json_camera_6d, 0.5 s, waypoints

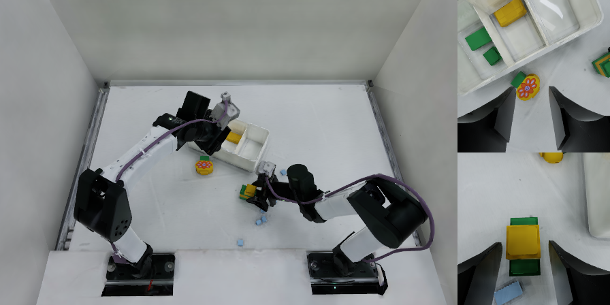R 77 131 994, -88 -8 47, 34 -80 49, 55. L -46 -34 950, 49 2 87, 63 69 -36, 41. Camera 969, 0 -52 -86
{"right": {"position": [0.077, 0.131, 0.994], "rotation": [-0.340, -0.593, -0.729, 0.341, -0.801, 0.493], "gripper": 0.055}, "left": {"position": [-0.046, -0.034, 0.950], "rotation": [0.612, -0.721, -0.326, 0.625, 0.693, -0.360], "gripper": 0.041}}

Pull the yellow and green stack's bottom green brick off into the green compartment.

{"right": {"position": [0.076, 0.129, 0.994], "rotation": [-0.338, -0.592, -0.731, 0.342, -0.801, 0.491], "gripper": 0.055}, "left": {"position": [0.005, -0.018, 0.906], "rotation": [0.493, -0.173, -0.852, 0.171, 0.980, -0.100], "gripper": 0.040}}
